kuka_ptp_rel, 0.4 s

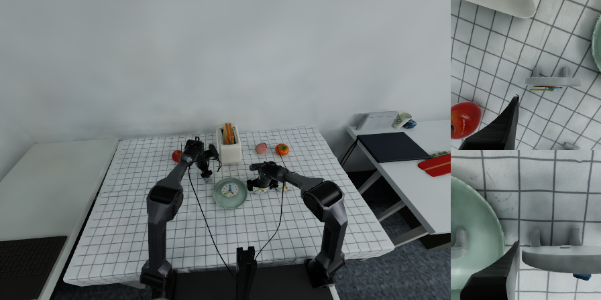R joints 25 111 -73 -7 45 28, 369 -141 37, 18 1 -98, 6 -100 1, 99. L joints -18 122 -108 0 67 50, 465 148 110, 21 -5 -98, -91 -37 -18, 98. Camera -112 53 874, 67 -2 -74, -6 -100 -2

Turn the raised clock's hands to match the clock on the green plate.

R: PTP_REL {A1 0.16, A2 -2.54, A3 0.68, A4 0.13, A5 0.91, A6 -0.01}
R: GRIP(99.8)
L: PTP_REL {A1 0.08, A2 5.79, A3 -1.99, A4 -0.02, A5 -1.63, A6 1.08}
L: GRIP(99.7)
